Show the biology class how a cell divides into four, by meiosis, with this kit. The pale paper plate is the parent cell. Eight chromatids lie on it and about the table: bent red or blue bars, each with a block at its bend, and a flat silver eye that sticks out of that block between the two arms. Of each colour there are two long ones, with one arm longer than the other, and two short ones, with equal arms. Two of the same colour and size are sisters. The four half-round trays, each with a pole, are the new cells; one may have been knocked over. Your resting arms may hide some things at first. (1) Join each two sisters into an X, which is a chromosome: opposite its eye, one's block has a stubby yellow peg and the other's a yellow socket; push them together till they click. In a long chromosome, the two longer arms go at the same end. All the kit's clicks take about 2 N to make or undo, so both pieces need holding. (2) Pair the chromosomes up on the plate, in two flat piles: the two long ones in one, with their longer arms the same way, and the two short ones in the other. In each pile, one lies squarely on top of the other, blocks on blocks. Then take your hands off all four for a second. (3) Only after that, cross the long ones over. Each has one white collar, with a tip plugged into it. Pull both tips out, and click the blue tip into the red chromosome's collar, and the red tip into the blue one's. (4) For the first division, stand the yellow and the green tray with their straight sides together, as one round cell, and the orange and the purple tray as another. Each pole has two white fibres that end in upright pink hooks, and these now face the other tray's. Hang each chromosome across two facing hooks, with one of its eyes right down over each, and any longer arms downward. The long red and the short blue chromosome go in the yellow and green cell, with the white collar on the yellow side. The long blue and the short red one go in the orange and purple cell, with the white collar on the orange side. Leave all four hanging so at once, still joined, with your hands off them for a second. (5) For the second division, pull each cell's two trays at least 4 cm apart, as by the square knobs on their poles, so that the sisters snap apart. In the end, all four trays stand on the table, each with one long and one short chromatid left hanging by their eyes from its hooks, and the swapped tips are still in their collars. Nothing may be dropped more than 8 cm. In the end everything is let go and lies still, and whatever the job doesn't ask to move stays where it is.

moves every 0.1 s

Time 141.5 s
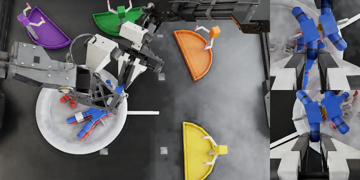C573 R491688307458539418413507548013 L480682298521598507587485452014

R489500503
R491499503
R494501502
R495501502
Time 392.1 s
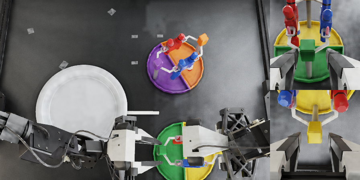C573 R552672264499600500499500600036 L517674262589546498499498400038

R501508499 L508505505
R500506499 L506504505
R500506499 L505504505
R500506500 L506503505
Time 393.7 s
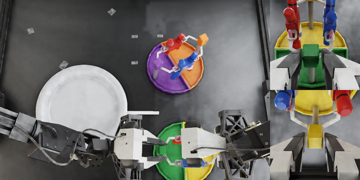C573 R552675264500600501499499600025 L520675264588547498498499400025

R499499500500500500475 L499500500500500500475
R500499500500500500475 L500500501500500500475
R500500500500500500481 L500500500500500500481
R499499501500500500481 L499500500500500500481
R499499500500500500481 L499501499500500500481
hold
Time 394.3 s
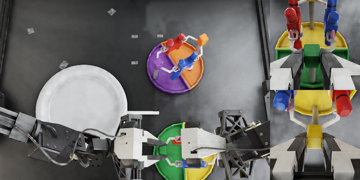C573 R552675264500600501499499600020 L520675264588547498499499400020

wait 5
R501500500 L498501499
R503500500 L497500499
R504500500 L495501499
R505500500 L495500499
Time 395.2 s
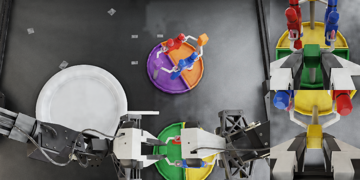C573 R552675264500600501499499600020 L520675264589546499499499400020

R508500500 L493500499
R509500501 L492499498
R510501500 L491499498
R512501500 L490499498
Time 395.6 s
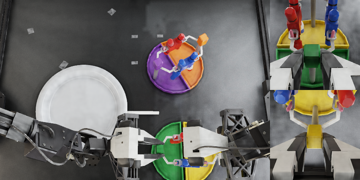C573 R553675264499600501499499600020 L518675265589546499500499400020

R515502499 L489499497
R514501499 L490498497
R513501499 L489499497
R513502500 L490499497
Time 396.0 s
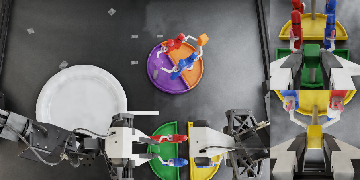C573 R556675264500600501499499600020 L515675265589546499500499400020

R512502500 L491499497
R510502500 L492500497
R508502499 L494499497
R507502499 L496499496
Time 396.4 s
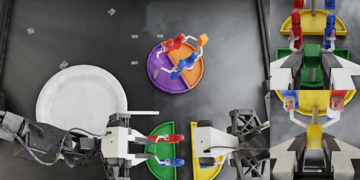C573 R558675264500600501499499600020 L514675265589546499500499400020

R505502500 L497499497
R505502500 L497500497
R504502500500500500519 L498499497500501501519
R504501499500500500519 L498499497500501501519
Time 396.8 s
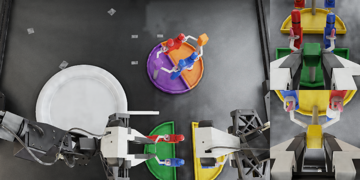C573 R559675264500600501499499600028 L513676265588547499500499400029

R502501500500500500515 L498500497500501501515
L500497498
L501497500
L501497500
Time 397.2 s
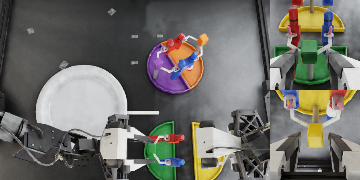C573 R559675264500600501499499600037 L513676264588547499499499400038

hold
L501498500
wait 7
R500491501 L494496501
R500481501 L488493501
R499468503500498501500 L481490500500499500500
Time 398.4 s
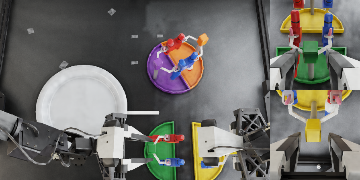C573 R561672265502600501499499600037 L511673264588547499499499400038

R496458504499496502500 L476491500
R495465504499497502500 L481493501
R492473517500496502500 L485492507500496500500
R491478529500494501500 L486490514501493501500
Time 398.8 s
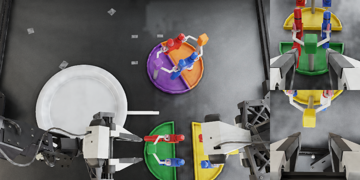C573 R560663268502600501493499600037 L505669265589546501502499400038

R489478538500494502500 L486488518500491501500
R488483540500494502500 L492491524499491501500
R489488541500494502500 L498496530499491501500
R489491542501494502500 L503499536500490501500
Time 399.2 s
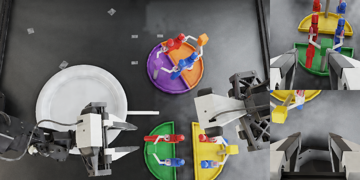C573 R557659281502600501483499599037 L503664272589546509511498401038

R491492529500497502500 L502503529500492501500
R491492529500496502500 L503503527500493501500
R491493533500494502500 L505502530501492501500
R489494541501494501500 L506502537501490501500
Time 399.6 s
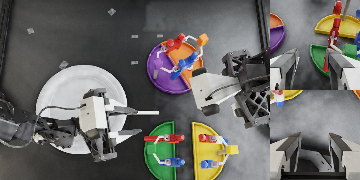C573 R555658292501600501476499597037 L504664281587546517519499402038

R491495530501497501500 L506501528500493500500
R491496530501496501500 L507502527500493500500
R490496534500494501500 L507504529500492500500
R489496542500494502500 L508504536500490500500
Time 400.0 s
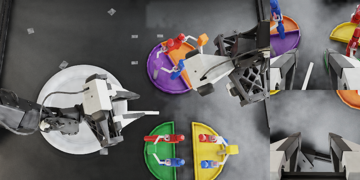C573 R553659303502600501469499595037 L505663291586545524528498404038

R491496530500497502500 L506507528500493501500
R491496530501496502500 L506509526500493501500
R490498534501493502500 L507511527501493502500
R490499542501494501500 L508511532501492501500
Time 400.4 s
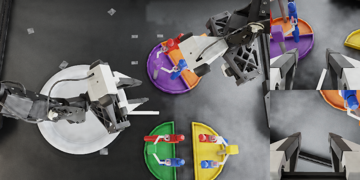C573 R551659314502600501462499592037 L507663299584545531535498406038

R492498531501497501500 L505510525500493501500
R492500529501496502500 L505510523500494501500
R491501530501495502500 L505512521500494501500
R492501533501496502500 L505512522500494501500
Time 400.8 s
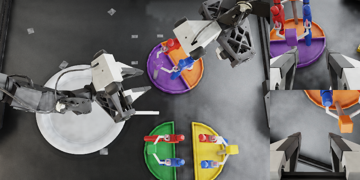C573 R549661324502600502457499590037 L508665306582545536541498409038

R494499522 L504510517500495501500
R494499518500498501500 L504510514500496501500
R493500516500497502500 L504510514500496501500
R494500517501497502500 L503511514500496501500
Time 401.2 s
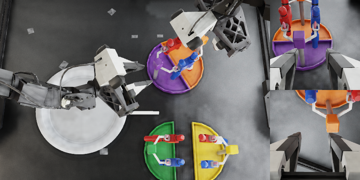C573 R548663330502600501453500588037 L509666310580545539545498410038

R495499516 L503511514500496501500
R495497511 L503509510
R496497511501499502500 L502509509
R496498510 L502510508
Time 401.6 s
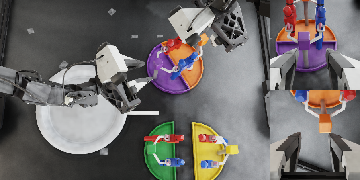C573 R547664333502600501452500588037 L509667312579545541546498411038

R496498512501498502500 L502511510500497501500
R496499512 L502511510500497501500
R496498510 L502510509500497501500
R496496507 L502508507
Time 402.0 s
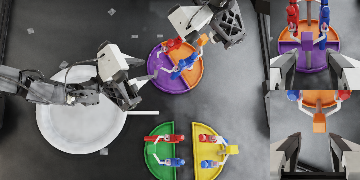C573 R547666335502600501451500587037 L509668314579545542548498412038

R497494505 L501508506
R497494505 L501507505
R497494505 L501508504
R497494505 L501507504
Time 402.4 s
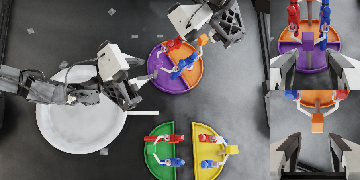C573 R547665336501600502451499587037 L510669314578545542548499412038

R498496502 L501507504
R499498501 L501505504
L501503503
hold
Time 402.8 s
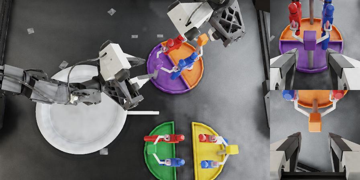C573 R546665336500600502451498587037 L510670315578546543549499413038

hold
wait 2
R500506500 L504503503
R500513500 L508505507
R500518499 L510507509500501500500
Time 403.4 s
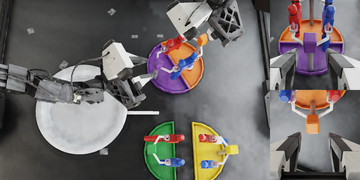C573 R545666337498600503451497587037 L512671316578546543549499413038

R502522498 L510507509
R503517497 L507506506
R503514497 L507504504
R503513497 L507504503
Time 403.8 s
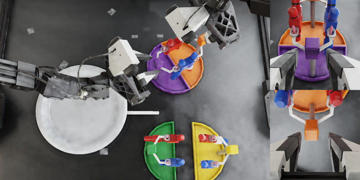C573 R545670337498600503451497587037 L514673319578545543548499413038

R503513497 L508504503
R503513497 L507503504
R504512497 L507504503
R504510497 L505502502
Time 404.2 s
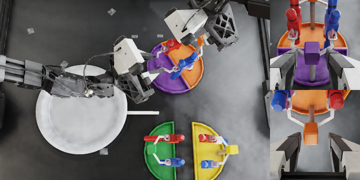C573 R545672337498600503451497587037 L517674320578546543548499413038

R504510497 L504502501
R503510497 L504501502
R504509497499500498495 L502501502500500500495
R504508496498500498495 L501499500500501500495
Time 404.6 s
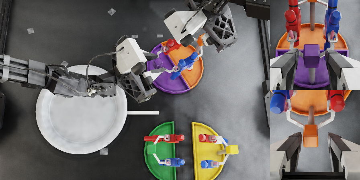C573 R545673337498600503451497587034 L518675320578546543548499412035

R504506496
R504506497
R504505497
R504505497
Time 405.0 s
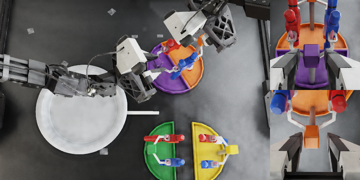C573 R545674337499600502451498587032 L518675320578546542548499412033

R504504498500500499492 L500499501500500500492
R503503499500500499492 L500500501500500500492
R501502499500500500495 L501498499
hold
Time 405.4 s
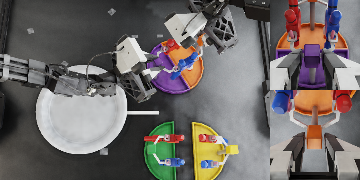C573 R546675336500600501450499587025 L518675321578546542548499412026

hold
hold
R500500500500500500475 L500500499500500500475
R499499500500500500475 L500499499500500500475
R499499500500500500481 L500499499500500500481
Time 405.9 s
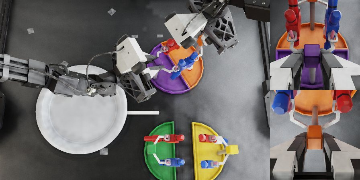C573 R546675336500600501451499587020 L518675321578546542548499412020

R499499500500500500481 L500499500500500499481
R500500500500500500481 L501499499500500499481
hold
hold
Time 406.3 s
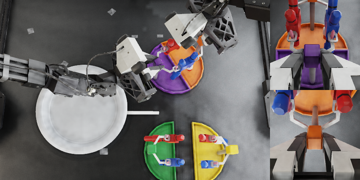C573 R546675336500600501451499587020 L518675321578546542548499412020

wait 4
R501500501 L498501499
R502500501 L497501498
R503499503 L496501498
R504499503 L495500497
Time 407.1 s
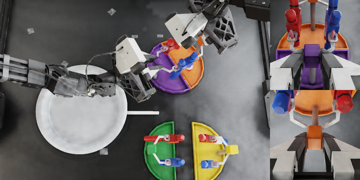C573 R546675336500600501450499587020 L518675321578545543548499412020

R506499504 L493500497
R507500504 L493499495
R509499505 L492499494
R511499506 L491499493
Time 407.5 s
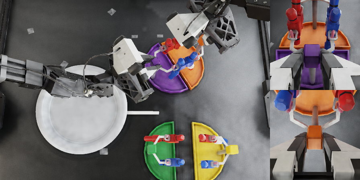C573 R547675336499600501449499586020 L516675321578545543549500413020

R512499508 L491499491
R513500508 L491500492
R511500505 L491499493
R510499505 L491500494
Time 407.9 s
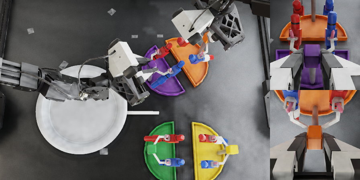C573 R550675338500600501450499587020 L514675319578545543548500412020

R509499505 L492499494
R508499504 L493499495
R506500503 L495499496
R504500501 L497499497
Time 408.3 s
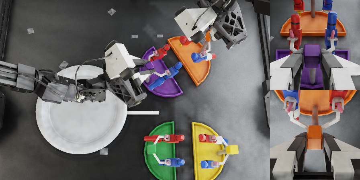C573 R551675339500600501450499587020 L512675318578545543548499412020

R504499501 L497499498
R503499501 L497500497
R503499501500500500519 L497500497499500501519
R502499501501500500519 L498500498499500501519
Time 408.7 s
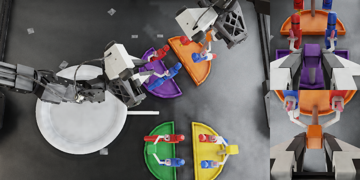C573 R552675340500600501450499587028 L512675317578545543548499413029

R502499501500500500515 L499499499499500500515
hold
L499502500
hold
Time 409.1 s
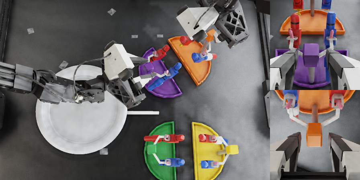C573 R552675340500600501450499587037 L512675317578545542548499412038

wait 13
R499493500 L494497497
R500486500 L488494494
R501474499 L480486489
R503467498 L474480485
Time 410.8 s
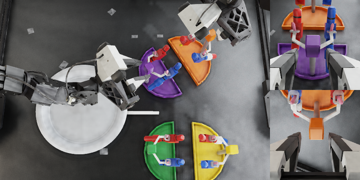C573 R553670339501600501450500587037 L506673315578546542549498413038

R509469493 L472479487
R512476490 L473483491
R513482490 L477488495
R512488490 L481491497
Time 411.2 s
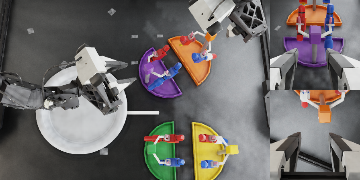C573 R556661337499600502450498587037 L498667311578546542549498413038

R512494490 L485493497
R511497491 L488494497
R509498493 L491496497
R506500494 L494498498
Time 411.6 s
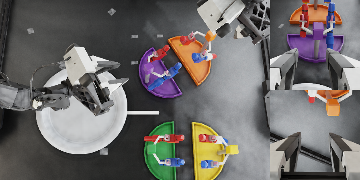C573 R559658335499600502450498587037 L494665310578545542549497413038

R506501495 L495498499
R506501494 L493499499
R506500494 L493498498
R507499494 L493498498
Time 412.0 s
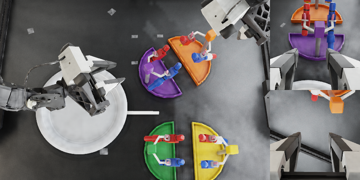C573 R561657333499600502450497587037 L491664310578545542549497413038

R505502495 L495499499
R504503497 L498500499
R502504498
R501504498
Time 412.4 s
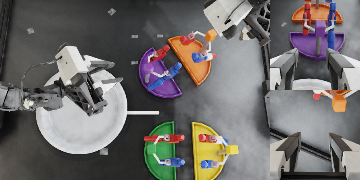C573 R562657333499600502450498587037 L491663310578545542549497413038

R501504498
R501504498
R501503498
R500502499
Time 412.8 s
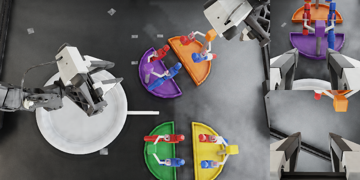C573 R562657332499600502450498587037 L491663310578545542548498413038

R500502499
hold
hold
hold
